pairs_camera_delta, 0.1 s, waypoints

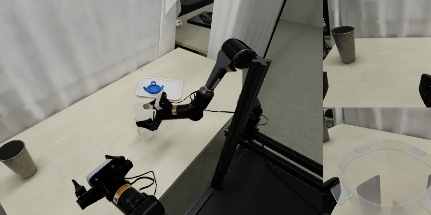R -77 30 844, -94 9 32, 19 -65 73, 98. L -194 179 572, -74 -24 63, 65 -46 60, 99. Camera 715, 0 -75 -67

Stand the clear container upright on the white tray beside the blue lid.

R: position x=+0 y=+0 z=+0 rotation rx=-0.5 ry=+0.1 rz=+0.5 grip=-42 | L: position x=+0 y=+0 z=+0
